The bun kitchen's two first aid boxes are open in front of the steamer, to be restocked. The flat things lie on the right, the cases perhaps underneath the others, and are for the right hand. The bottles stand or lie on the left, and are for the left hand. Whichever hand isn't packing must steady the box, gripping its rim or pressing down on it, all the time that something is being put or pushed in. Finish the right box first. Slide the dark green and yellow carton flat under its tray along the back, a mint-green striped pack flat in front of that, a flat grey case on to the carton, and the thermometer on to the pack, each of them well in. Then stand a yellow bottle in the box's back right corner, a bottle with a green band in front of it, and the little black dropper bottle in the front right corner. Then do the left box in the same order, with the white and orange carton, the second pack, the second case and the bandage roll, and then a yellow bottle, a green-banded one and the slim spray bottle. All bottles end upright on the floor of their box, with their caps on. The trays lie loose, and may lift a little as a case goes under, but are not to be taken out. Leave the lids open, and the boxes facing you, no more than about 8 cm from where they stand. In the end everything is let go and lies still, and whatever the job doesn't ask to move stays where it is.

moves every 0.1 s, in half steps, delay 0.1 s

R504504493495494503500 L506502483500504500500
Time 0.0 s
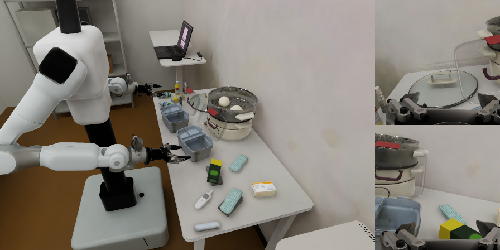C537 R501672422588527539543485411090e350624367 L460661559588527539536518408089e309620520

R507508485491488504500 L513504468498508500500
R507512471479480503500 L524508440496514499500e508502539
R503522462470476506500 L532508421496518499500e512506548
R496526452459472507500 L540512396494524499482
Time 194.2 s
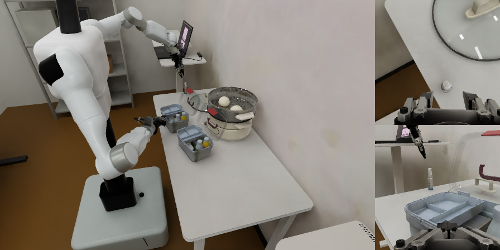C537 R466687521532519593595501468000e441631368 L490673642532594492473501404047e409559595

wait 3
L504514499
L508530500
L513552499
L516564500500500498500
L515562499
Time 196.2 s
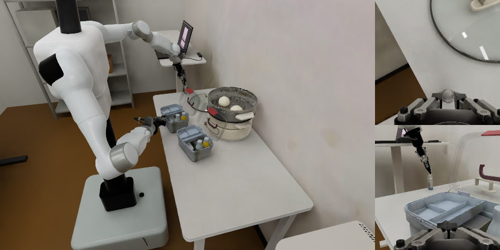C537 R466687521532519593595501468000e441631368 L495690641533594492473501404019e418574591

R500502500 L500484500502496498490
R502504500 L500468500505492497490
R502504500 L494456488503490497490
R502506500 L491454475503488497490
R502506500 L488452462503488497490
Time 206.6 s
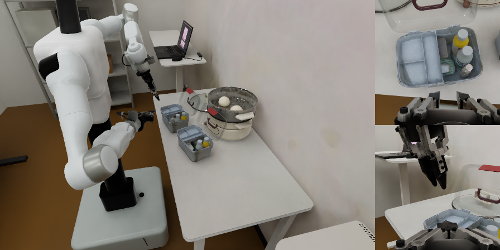C537 R453665501531519593595502468000e434614345 L458654518531595509531499405027e412557594

hold
hold
hold
hold
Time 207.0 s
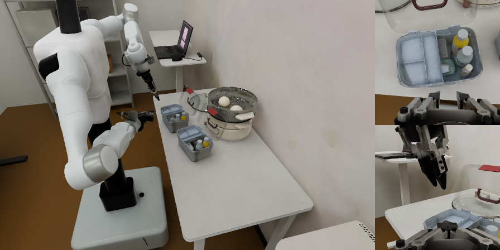C537 R453665501531519593595502468000e434614345 L458654518531595509531499405027e412557594

hold
hold
hold
hold
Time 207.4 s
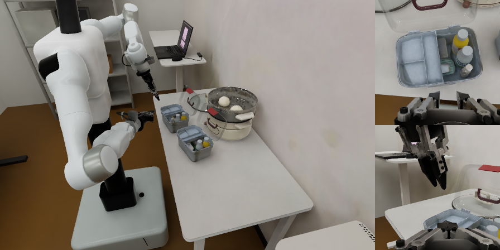C537 R453664501531519593595502468000e434614345 L458654518531595509531499405027e412557594

hold
hold
hold
hold
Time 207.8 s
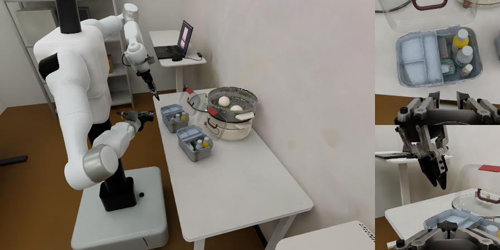C537 R453664501531519593595502468000e434614345 L458654518531595509531499405027e412557594

done
